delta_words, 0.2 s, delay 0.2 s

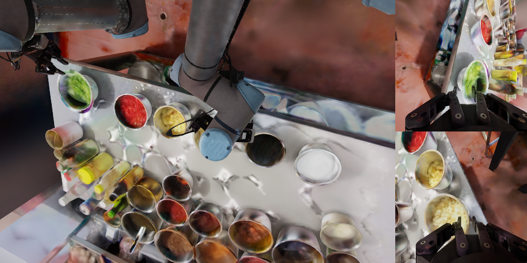R -176 771 -336, -16 96 -24, 53 29 80, 32. L -844 755 -178, 8 76 -65, 8 -65 -75, 41. Camera 857, -30 85 -42, 94 33 0

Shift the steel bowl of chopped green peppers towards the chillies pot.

R right 16 up 95 away 24 open 7 L right 5 down 30 near 26 tipaway 0 close 1
